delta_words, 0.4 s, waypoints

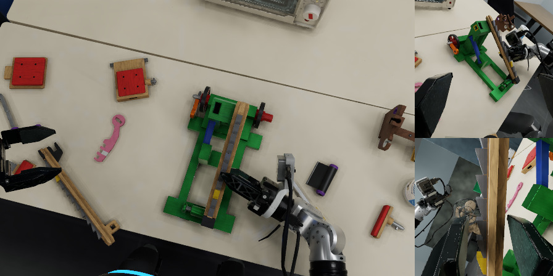R 35 714 125, -85 -13 51, 10 91 40, 34. L -240 591 138, 93 25 27, 36 -46 -81, 81. Camera 808, 0 97 26, 100 0 0

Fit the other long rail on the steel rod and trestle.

R right 26 up 1 near 11 tipaway 1 cw 1 open 1 L right 9 down 11 near 9 tipaway 1 cw 6 tipleft 4 open 1
